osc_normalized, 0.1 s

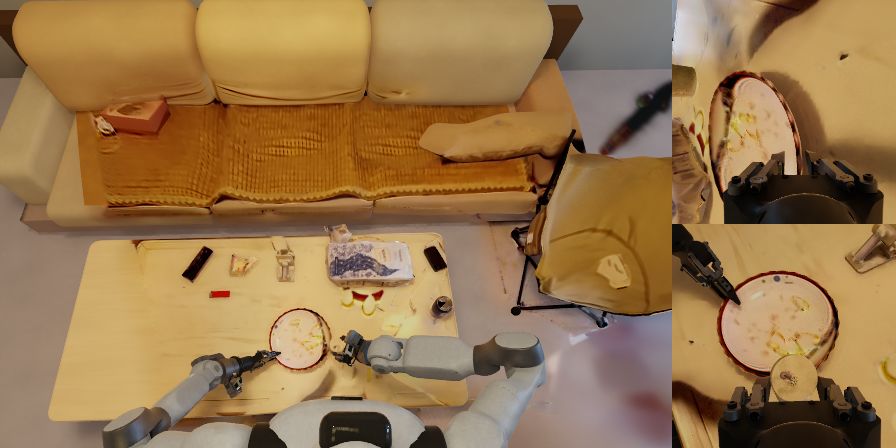R 310 13 151, 23 45 -86, 89 -46 0, 50. L 294 230 38, 32 -65 -69, -37 58 -72, 24. Camera 66 31 1598, 44 -1 -90, 1 -100 1

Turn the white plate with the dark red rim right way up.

[0.028, 0.100, 0.004, 0.004, -0.003, 0.003, 0.12, -0.008, 0.015, 0.020, 0.000, 0.000, 0.000, 0.45]
